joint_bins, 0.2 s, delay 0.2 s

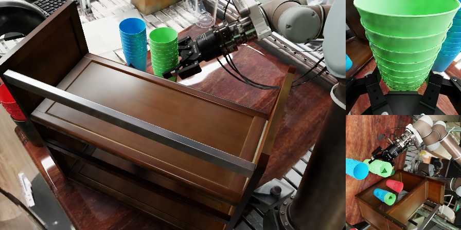R joints -41 -73 110 -104 -27 -106, 625 1 112, 46 78 -42, 83 -55 -11, 74. Camera 135 394 723, 45 -40 -80, -65 -76 1

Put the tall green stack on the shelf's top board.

128 124 126 137 127 124 97
